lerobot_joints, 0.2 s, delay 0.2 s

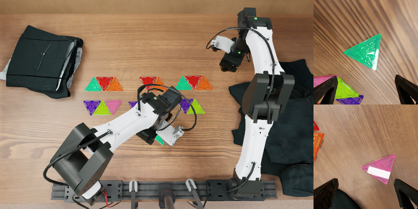R joints -3 142 128 -73 -6 -66, 493 -268 60, 6 8 -99, 88 -47 1, 85. L joints -45 103 66 -54 0 82, 218 33 53, -1 0 -100, -81 59 1, 85. Camera 26 28 899, 32 0 -95, -1 -100 0
{"right_j1.pos": -3.2, "right_j2.pos": 141.9, "right_j3.pos": 128.2, "right_j4.pos": -73.2, "right_j5.pos": -5.7, "right_j6.pos": -65.7, "right_grip.pos": 92, "left_j1.pos": -45.2, "left_j2.pos": 102.9, "left_j3.pos": 66.0, "left_j4.pos": -54.1, "left_j5.pos": 0.4, "left_j6.pos": 81.5, "left_grip.pos": 92}

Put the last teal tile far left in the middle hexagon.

{"right_j1.pos": -4.6, "right_j2.pos": 147.9, "right_j3.pos": 136.9, "right_j4.pos": -76.1, "right_j5.pos": -6.8, "right_j6.pos": -62.4, "right_grip.pos": 93, "left_j1.pos": -47.8, "left_j2.pos": 105.0, "left_j3.pos": 67.6, "left_j4.pos": -53.4, "left_j5.pos": 0.0, "left_j6.pos": 81.8, "left_grip.pos": 93}
